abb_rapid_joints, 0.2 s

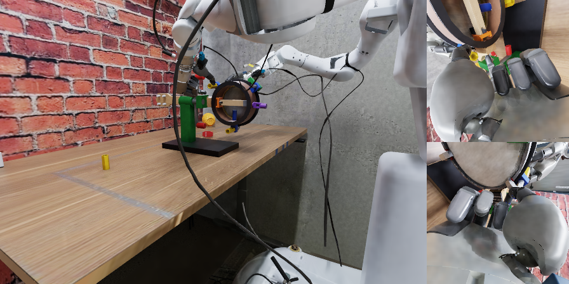R joints -35 -54 -22 -118 68 -47 3, 529 -41 248, -20 96 -21, -65 3 76, 0, tips -53 -161 220, -56 -165 222, -30 -140 134, -6 -137 139, 10 -146 127. L joints 26 58 29 -118 -32 44 -30, 516 78 242, -38 -79 -48, 76 3 -65, 36, tips -61 148 219, -60 193 219, -28 153 120, -7 157 116, 12 161 110. Camera 28 820 242, 52 -83 -22, -85 -53 0
T_ROB_R: MoveAbsJ [-34.8,-53.9,-22.5,-117.7,67.8,-46.9,2.8], vmax, fine, tool0;
T_ROB_R: g_MoveTo 0.0;
T_ROB_R: Set_thumb [-52.9,-160.6,220.3];
T_ROB_R: Set_index [-55.8,-164.8,221.6];
T_ROB_R: Set_middle [-29.6,-139.7,134.4];
T_ROB_R: Set_ring [-6.0,-137.0,139.4];
T_ROB_R: Set_little [9.6,-146.5,127.1];
T_ROB_L: MoveAbsJ [25.7,58.0,29.4,-117.9,-31.7,44.1,-29.6], vmax, fine, tool0;
T_ROB_L: g_MoveTo 35.5;
T_ROB_L: Set_thumb [-61.4,148.0,218.7];
T_ROB_L: Set_index [-59.7,193.4,219.1];
T_ROB_L: Set_middle [-28.0,153.2,119.8];
T_ROB_L: Set_ring [-7.5,157.1,116.2];
T_ROB_L: Set_little [11.9,161.2,110.0];

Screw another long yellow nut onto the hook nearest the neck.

T_ROB_R: Set_thumb [-53.2,-160.2,220.6];
T_ROB_R: Set_index [-55.7,-164.5,221.5];
T_ROB_R: Set_middle [-29.6,-139.8,134.2];
T_ROB_L: MoveAbsJ [17.1,55.0,34.2,-112.0,-32.8,51.9,-36.9], vmax, fine, tool0;
T_ROB_L: g_MoveTo 37.9;
T_ROB_L: Set_thumb [-61.2,148.3,218.6];
T_ROB_L: Set_index [-59.5,193.0,219.1];
T_ROB_L: Set_middle [-28.0,153.3,119.7];
T_ROB_L: Set_ring [-7.5,157.0,116.3];
